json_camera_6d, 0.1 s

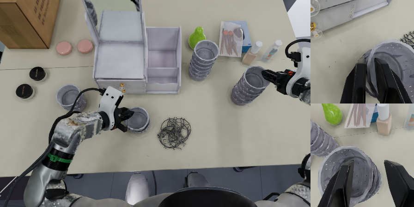R 334 -87 618, -24 -43 87, 96 6 29, 37. L -79 26 665, 59 -18 79, 78 41 -48, 10. Camera 694, 0 -37 -93
{"right": {"position": [0.334, -0.087, 0.618], "rotation": [0.175, -0.901, -0.397, 0.956, 0.058, 0.289], "gripper": 0.037}, "left": {"position": [-0.079, 0.026, 0.665], "rotation": [0.234, -0.896, -0.377, 0.776, 0.405, -0.483], "gripper": 0.010}}

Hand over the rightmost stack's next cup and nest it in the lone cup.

{"right": {"position": [0.331, -0.086, 0.624], "rotation": [0.166, -0.903, -0.397, 0.957, 0.052, 0.284], "gripper": 0.038}, "left": {"position": [-0.077, 0.027, 0.670], "rotation": [0.234, -0.892, -0.386, 0.774, 0.411, -0.481], "gripper": 0.000}}
